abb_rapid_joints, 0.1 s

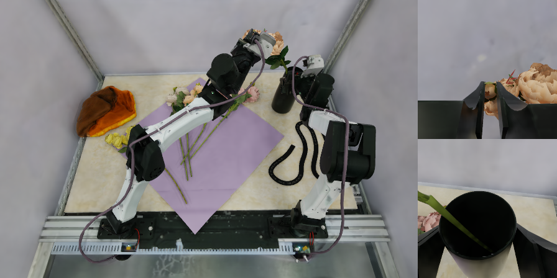R joints -8 104 62 37 -18 -1, 543 -336 186, 98 15 -10, 15 -99 -1, 79. L joints -48 129 124 31 -17 37, 489 -142 428, 79 -46 41, -27 -86 -44, 14. Camera -112 -20 851, 49 3 -87, 0 -100 -3
T_ROB_R: MoveAbsJ [-8.3,104.5,61.8,37.2,-17.8,-1.1], vmax, fine, tool0;
T_ROB_R: g_MoveTo 78.5;
T_ROB_L: MoveAbsJ [-48.2,129.3,123.8,30.9,-16.6,36.5], vmax, fine, tool0;
T_ROB_L: g_MoveTo 14.5;

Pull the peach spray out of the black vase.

T_ROB_R: MoveAbsJ [-8.2,104.5,61.8,37.2,-17.6,-1.1], vmax, fine, tool0;
T_ROB_R: g_MoveTo 65.9;
T_ROB_L: MoveAbsJ [-48.0,127.3,123.9,28.7,-17.1,36.0], vmax, fine, tool0;
T_ROB_L: g_MoveTo 0.0;
